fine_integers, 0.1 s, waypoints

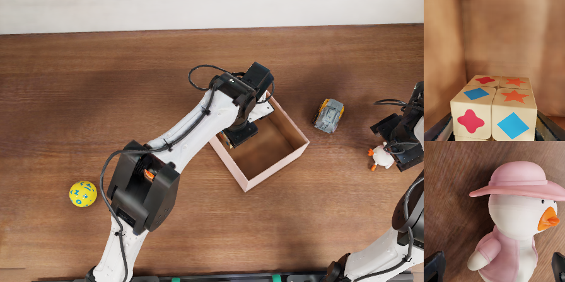R 326 -436 55, 11 -17 -98, -91 -42 -3, 83. L 375 -36 86, 15 -3 -99, -83 -54 -12, 53. Camera 20 16 901, 37 0 -93, -3 -100 -1
32552,-43612,5523,25680,-16396,2774,8284,37472,-3593,8616,-27050,14785,-2301,5267

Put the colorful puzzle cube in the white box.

31429,-43173,3404,25611,-16570,1826,8186,36763,-2915,5712,-26991,14729,-1210,3805
